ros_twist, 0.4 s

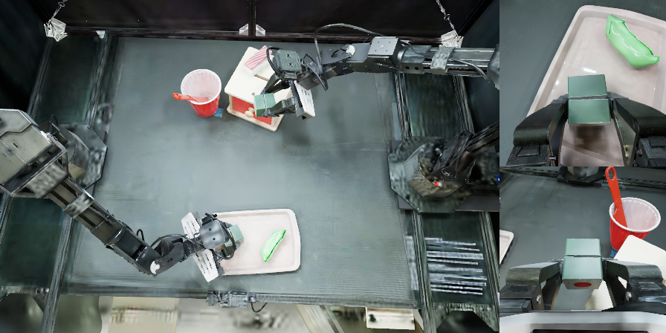R 105 -42 158, -17 78 -60, 98 21 0, 37. L -177 23 27, 37 -70 -62, -89 -46 -1, 37. Camera -311 -21 878, 34 1 -94, 4 -100 0

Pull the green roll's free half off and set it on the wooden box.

right_twist: {linear: {x: 0.126, y: -0.022, z: -0.022}, angular: {x: -0.01, y: 0.01, z: -0.22}}
right_gripper: {position: 0.018}
left_twist: {linear: {x: 0.001, y: 0.000, z: -0.013}, angular: {x: 0.00, y: -0.01, z: -0.01}}
left_gripper: {position: 0.054}
